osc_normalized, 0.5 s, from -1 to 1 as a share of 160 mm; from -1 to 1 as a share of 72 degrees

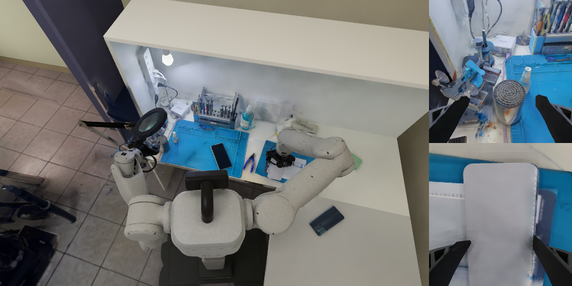R 373 -368 14, -1 0 -100, 31 95 0, 77. L 465 294 163, 79 -23 -57, -29 -96 -2, 82. Camera -200 -25 1215, 52 0 -85, -4 -100 -2

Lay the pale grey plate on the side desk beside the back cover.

[-0.199, -0.043, 0.215, 0.001, 0.001, -0.070, -0.71, 0.000, 0.000, 0.000, 0.000, 0.000, 0.000, -1.00]
